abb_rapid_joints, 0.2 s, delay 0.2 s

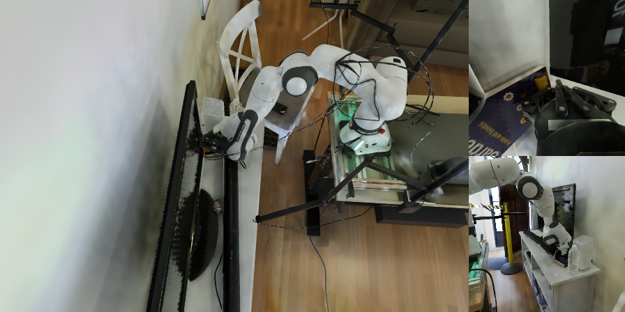R joints -12 74 20 -94 17 210 59, 731 20 33, 66 3 -75, 75 -2 66, 0. Camera 500 713 1309, 3 -45 -89, -100 -7 0
MoveAbsJ [-12.5,74.1,20.3,-93.6,17.1,210.0,58.8], vmax, fine, tool0;
g_MoveTo 0.1;

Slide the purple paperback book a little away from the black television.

MoveAbsJ [-13.9,72.8,20.5,-97.7,16.8,212.0,59.0], vmax, fine, tool0;
